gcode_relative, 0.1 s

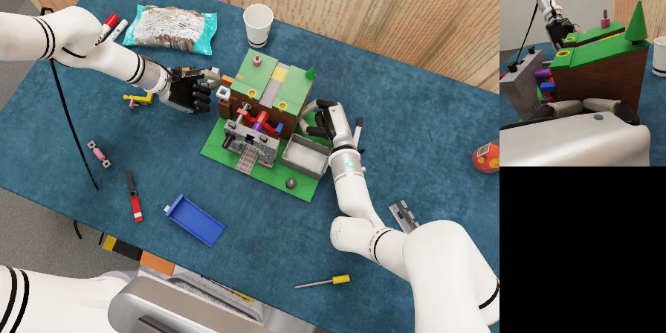R 479 -21 91, -3 97 -24, 99 0 -13, 0, tips -4 84 121, -1 110 126, -9 86 77, -27 86 72, -46 90 69. L 488 173 112, 59 -80 10, 11 -4 -99, 0, tips -2 84 129, 0 110 136, 10 86 85, 28 87 81, 46 93 78. Camera 132 -46 767, 28 11 -95, 39 -92 0

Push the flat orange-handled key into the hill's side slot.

T2 G91 G1 X-0.4 Y-0.9 Z-0.3 A-0.3 B0.1 C0.0 S0.0
